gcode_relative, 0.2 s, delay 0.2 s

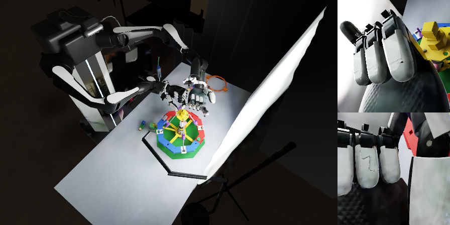R 457 172 181, 69 -55 -47, -63 -78 -2, 14, tips 39 87 65, 40 49 70, 23 74 8, 39 72 -5, 53 72 -17. L 623 168 360, 96 -16 23, 10 -57 -82, 40, tips 29 -105 73, 31 -40 76, 20 -74 9, 32 -73 -5, 47 -73 -20. Camera 792 -290 1024, -36 40 -84, 74 67 0

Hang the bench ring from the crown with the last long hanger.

T1 G91 G1 X0.5 Y0.3 Z-2.7 A0.5 B0.5 C0.4 S0.0
T2 G91 G1 X0.0 Y0.0 Z0.0 A0.0 B0.0 C0.0 S45.4
